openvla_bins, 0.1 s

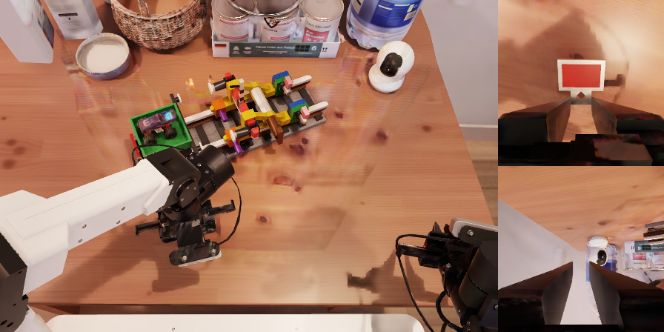R 316 105 667, 14 -45 88, -98 -19 6, 16. L -111 120 756, -4 44 90, 97 -20 14, 21. Camera 784, 3 -44 -90

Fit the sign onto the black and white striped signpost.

128 128 128 128 128 128 45 128 128 128 128 128 128 26
